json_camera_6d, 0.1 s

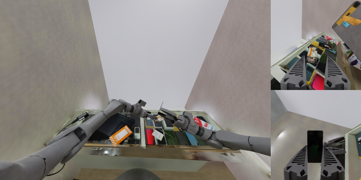R 195 166 598, -84 -39 37, 3 65 76, 64. L 165 237 728, 81 37 46, 40 23 -89, 91. Base. Camera 662, 0 -87 -50
{"right": {"position": [0.195, 0.166, 0.598], "rotation": [0.536, -0.649, 0.540, 0.030, 0.654, 0.756], "gripper": 0.064}, "left": {"position": [0.165, 0.237, 0.728], "rotation": [0.435, -0.900, -0.034, 0.404, 0.228, -0.886], "gripper": 0.091}, "base": [0.000, 0.000, 0.000]}

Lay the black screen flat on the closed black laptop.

{"right": {"position": [0.195, 0.166, 0.598], "rotation": [0.535, -0.649, 0.541, 0.030, 0.655, 0.755], "gripper": 0.056}, "left": {"position": [0.155, 0.230, 0.715], "rotation": [0.344, -0.938, 0.031, 0.393, 0.114, -0.913], "gripper": 0.092}, "base": [0.000, 0.000, 0.000]}
